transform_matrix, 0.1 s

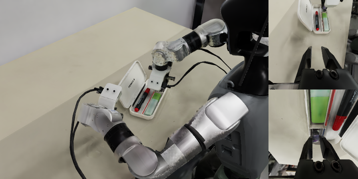R 317 -87 27, 4 -18 -98, 94 34 -2, 16. L 286 178 86, 21 -67 -71, -95 -32 2, 25. Camera -132 557 677, 51 -56 -65, -74 -68 0
right matrix: -0.335 0.941 0.045 0.317 0.925 0.337 -0.176 -0.087 -0.180 -0.017 -0.983 0.027; gripper: 0.016
left matrix: 0.236 -0.948 0.213 0.286 -0.670 -0.317 -0.671 0.178 0.704 0.016 -0.710 0.086; gripper: 0.025

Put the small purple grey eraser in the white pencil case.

right matrix: -0.338 0.940 0.049 0.317 0.924 0.342 -0.169 -0.085 -0.176 -0.012 -0.984 0.028; gripper: 0.000
left gripper: 0.024
